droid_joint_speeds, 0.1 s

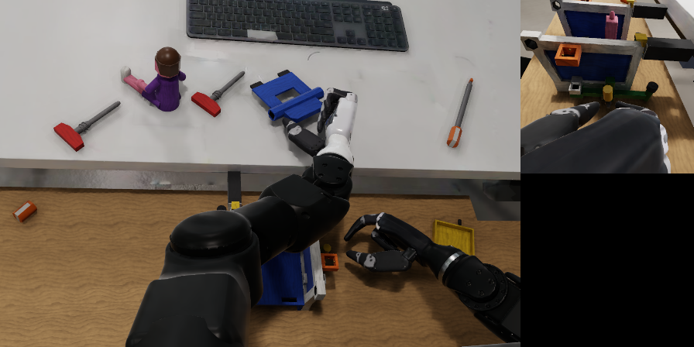R joints -25 -29 47 18 9 8 -3, 431 -67 -63, 0 87 -50, 100 3 6, 18, tips -22 94 166, -23 135 174, -27 102 120, -46 104 116, -64 103 111. L joints -58 -3 -71 53 110 12 -22, 619 11 30, 76 53 -38, 57 -82 -1, 64, tips -6 77 167, -6 156 177, 7 99 121, 26 105 118, 44 109 116. Camera 8 192 713, 57 -13 -81, -2 -99 14

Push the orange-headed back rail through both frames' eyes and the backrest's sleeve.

[0.00, 0.00, 0.00, 0.00, 0.00, 0.00, 0.00, 0.75, 0.000, 0.000, 0.000, 0.000, 0.000, 0.000, 0.000, 0.000, 0.000, 0.000, 0.000, 0.000, 0.000, 0.000, 0.000, -0.03, 0.02, 0.01, -0.04, -0.01, -0.01, -0.01, 0.79, 0.000, 0.000, 0.000, 0.000, 0.000, 0.000, 0.000, 0.000, 0.000, 0.000, 0.000, 0.000, 0.000, 0.000, 0.000]
